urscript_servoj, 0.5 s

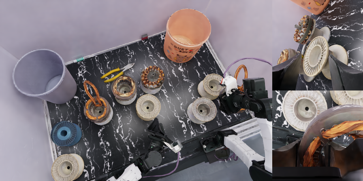R joints -12 57 71 -82 -14 -25, 165 -314 227, 41 14 -90, 28 -96 -2, 35. L joints -75 78 20 52 -29 51, 189 -5 157, 69 -72 -8, -48 -37 -80, 53. Camera 122 145 1045, 29 -11 -95, -33 -94 0
servoj([-0.2088, 0.9966, 1.2416, -1.4323, -0.2387, -0.4423]) # right
rq_move(153) # right
servoj([-1.3045, 1.3682, 0.3426, 0.9053, -0.5011, 0.8815]) # left
rq_move(102) # left

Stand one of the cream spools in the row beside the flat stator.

rq_move(255) # right
servoj([-1.1677, 1.0217, 0.2861, 0.4546, -0.6015, 0.6283]) # left
rq_move(84) # left
